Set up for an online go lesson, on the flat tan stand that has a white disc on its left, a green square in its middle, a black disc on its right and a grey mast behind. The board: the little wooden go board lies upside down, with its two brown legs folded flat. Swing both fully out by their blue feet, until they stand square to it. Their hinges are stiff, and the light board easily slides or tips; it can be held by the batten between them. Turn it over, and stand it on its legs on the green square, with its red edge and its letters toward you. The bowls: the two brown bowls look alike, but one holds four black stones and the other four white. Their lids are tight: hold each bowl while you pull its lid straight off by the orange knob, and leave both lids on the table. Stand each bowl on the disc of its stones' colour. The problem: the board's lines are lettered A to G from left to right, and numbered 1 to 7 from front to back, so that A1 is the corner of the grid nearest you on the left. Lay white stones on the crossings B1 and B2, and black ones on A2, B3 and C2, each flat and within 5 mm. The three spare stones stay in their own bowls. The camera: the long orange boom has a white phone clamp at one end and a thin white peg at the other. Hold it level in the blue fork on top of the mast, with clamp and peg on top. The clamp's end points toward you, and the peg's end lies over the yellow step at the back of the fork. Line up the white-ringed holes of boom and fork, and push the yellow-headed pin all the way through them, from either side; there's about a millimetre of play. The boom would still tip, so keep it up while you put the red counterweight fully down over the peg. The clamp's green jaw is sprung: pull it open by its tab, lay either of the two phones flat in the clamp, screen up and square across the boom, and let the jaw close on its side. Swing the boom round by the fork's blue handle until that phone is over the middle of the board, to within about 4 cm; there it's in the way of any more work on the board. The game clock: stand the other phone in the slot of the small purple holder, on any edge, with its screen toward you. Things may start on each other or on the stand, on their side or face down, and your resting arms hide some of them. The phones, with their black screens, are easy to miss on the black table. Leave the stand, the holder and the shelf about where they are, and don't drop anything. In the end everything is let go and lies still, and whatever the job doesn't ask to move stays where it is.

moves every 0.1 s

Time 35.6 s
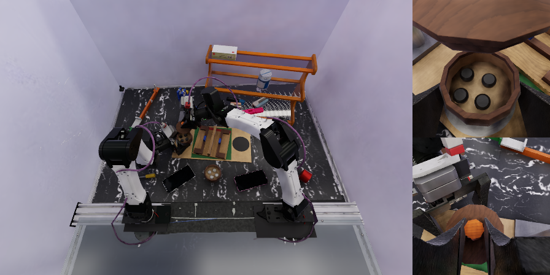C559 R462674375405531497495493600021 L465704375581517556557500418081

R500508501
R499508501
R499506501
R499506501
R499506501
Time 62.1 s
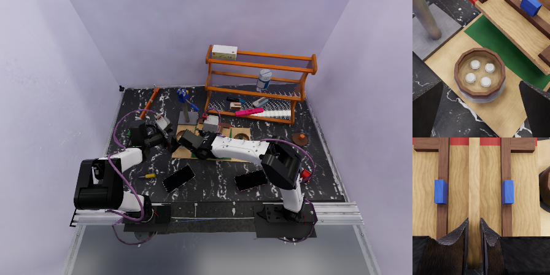C559 R497690363519557580597501477012 L457689370574534558561500421091

R501508500
R500508499
R500508499
R500506500
R500503500
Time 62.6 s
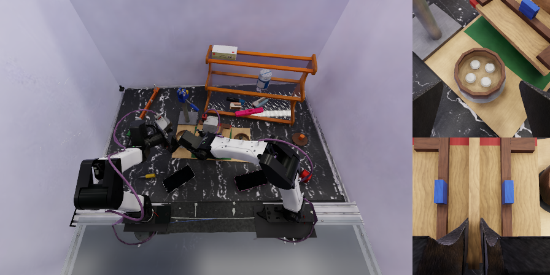C559 R497691364520557580597499477012 L457689370574534558562500421091

hold
hold
hold
hold
hold
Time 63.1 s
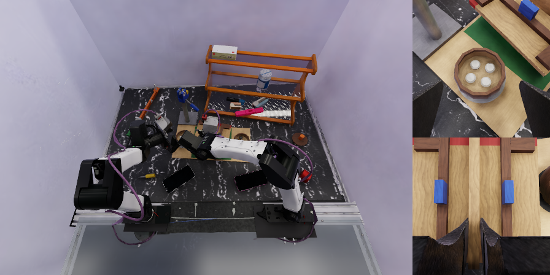C559 R497692364520557580597499477012 L457689370574534558562500421091

hold
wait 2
R502493495501494501490
R503485490502488502490
R507471481504477504490
R502448478507469509490
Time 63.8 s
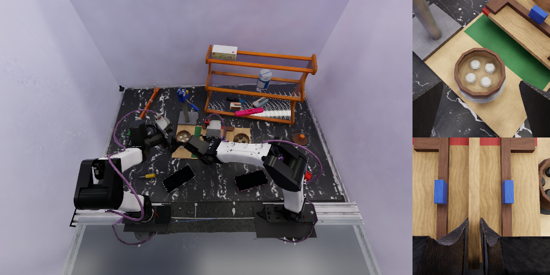C559 R504694359515557581599493486012 L457689370574534558562500421091

R487432473510453515490 L500492492500502501460
R471427470512439517490 L500483484500504502460
R472438461512432516490 L500469469499506503460
R477447455513430514490 L501458458499509503473
R485453452513432514490 L505456445495513503477
